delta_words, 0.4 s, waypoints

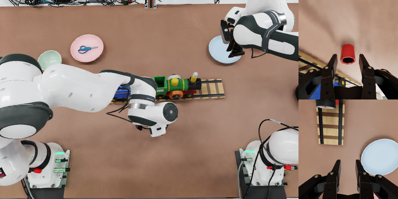R 373 792 542, 1 100 0, -11 0 99, 31. L -57 997 280, -37 91 19, -48 -2 -88, 48. Camera 1035, -1 93 36, 100 1 0

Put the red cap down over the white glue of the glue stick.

R right 0 open 1 L left 3 down 6 away 1 ccw 1 tipright 1 open 1
